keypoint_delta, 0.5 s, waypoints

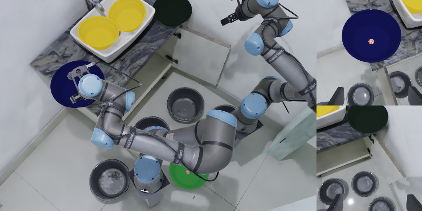R 341 1114 973, -25 87 43, 86 0 50, 88. L -302 1133 591, -26 88 39, 84 0 54, 88. Camera 2343, 0 91 42, 100 0 0

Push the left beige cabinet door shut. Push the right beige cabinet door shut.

R492562550573512519452496476 L493579487488498470584511539
